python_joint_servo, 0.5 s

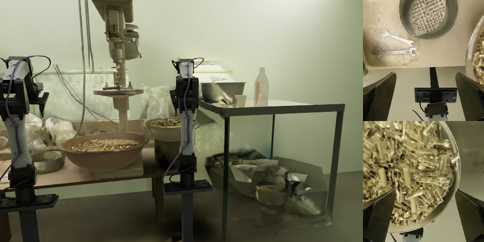R joints -12 86 111 -86 -5 -10, 281 -369 304, 48 -1 -88, 0 -100 1, 87. L joints 10 84 110 -86 4 10, 275 364 309, 50 1 -87, -1 -100 -2, 87. Camera -976 -91 474, 96 -20 -18, -21 -98 -1
right.servo_j([-0.204, 1.503, 1.930, -1.501, -0.083, -0.183])
right.gripper.move(0.087)
left.servo_j([0.178, 1.473, 1.918, -1.502, 0.077, 0.178])
left.gripper.move(0.087)

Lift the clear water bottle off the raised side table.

right.servo_j([-0.332, 1.408, 1.912, -1.445, -0.056, -0.186])
